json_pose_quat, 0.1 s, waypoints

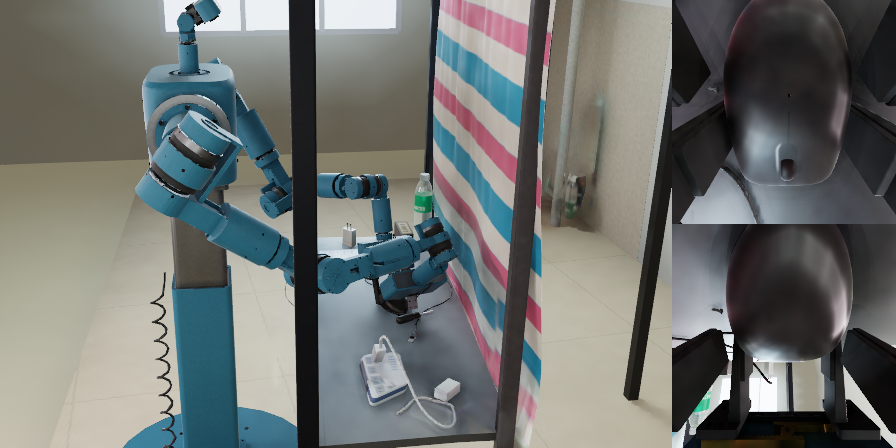R 490 -4 35, -20 73 -65, -97 -26 1, 72. L 480 24 18, 7 -27 -96, -97 -26 1, 61. Camera 87 -1768 890, 13 93 -34, 99 -14 0
{"right": {"position": [0.490, -0.004, 0.035], "rotation": [0.251, -0.720, 0.554, 0.334], "gripper": 0.072}, "left": {"position": [0.480, 0.024, 0.018], "rotation": [0.088, 0.786, -0.602, 0.110], "gripper": 0.061}}

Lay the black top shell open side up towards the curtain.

{"right": {"position": [0.490, -0.005, 0.035], "rotation": [0.251, -0.719, 0.556, 0.334]}, "left": {"position": [0.479, 0.028, 0.015], "rotation": [0.085, 0.787, -0.602, 0.105], "gripper": 0.058}}
